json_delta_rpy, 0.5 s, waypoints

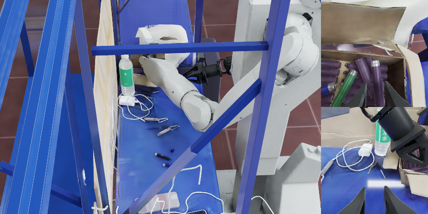R 298 -254 113, 97 0 -25, 0 -100 0, 23. L 422 -376 69, -19 -66 -72, -98 16 10, 23. Camera 503 1522 1564, -4 -74 -68, -100 5 0

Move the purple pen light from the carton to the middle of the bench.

{"right": {"rotation": {"roll": 0.1, "pitch": 0.0, "yaw": 0.0}, "grip": 0.25}, "left": {"position": {"x": -8.2, "y": -12.4, "z": -15.7}, "rotation": {"roll": 0.0, "pitch": 0.3, "yaw": 0.0}}}
